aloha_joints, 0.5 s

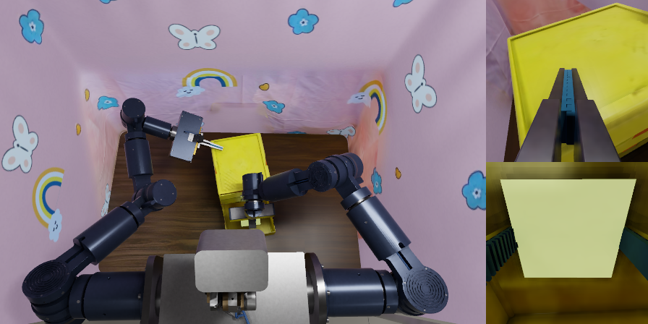R joints -5 118 118 68 -73 33 -94, 269 -53 19, 10 2 -99, -10 100 1, 76. L joints -147 -123 51 -60 -19 113 98, 469 59 239, -16 -90 -39, -96 24 -15, 0. Camera 25 -15 1257, 36 -1 -93, -1 -100 1
[-2.563, -2.140, 0.896, -1.046, -0.333, 1.976, 1.715, 0.00, -0.080, 2.059, 2.058, 1.181, -1.274, 0.581, -1.637, 0.83]

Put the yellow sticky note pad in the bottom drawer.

[-2.563, -2.140, 0.896, -1.046, -0.333, 1.976, 1.715, 0.00, -0.080, 2.059, 2.058, 1.181, -1.274, 0.581, -1.637, 0.99]
